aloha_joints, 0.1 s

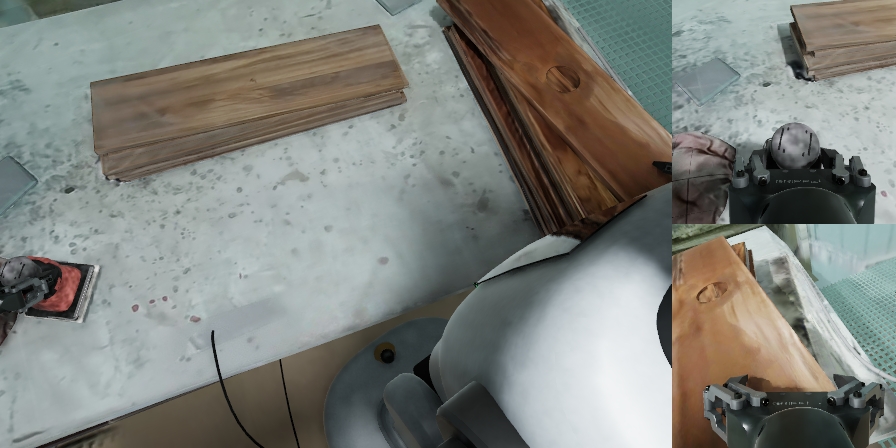R joints -146 78 82 111 60 -16 -25, 78 -579 111, 71 -21 -67, -47 -85 -23, 102. L joints 140 7 -71 -79 -72 15 30, 532 495 140, 56 -31 -77, -48 -88 0, 63. Camera 88 198 823, 32 -22 -92, -56 -83 0
[2.435, 0.126, -1.241, -1.374, -1.265, 0.261, 0.522, 0.62, -2.555, 1.360, 1.438, 1.932, 1.042, -0.283, -0.443, 1.00]

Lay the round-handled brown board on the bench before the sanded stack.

[2.435, 0.126, -1.241, -1.374, -1.265, 0.261, 0.522, 0.21, -2.585, 1.393, 1.397, 1.992, 1.058, -0.253, -0.381, 1.00]
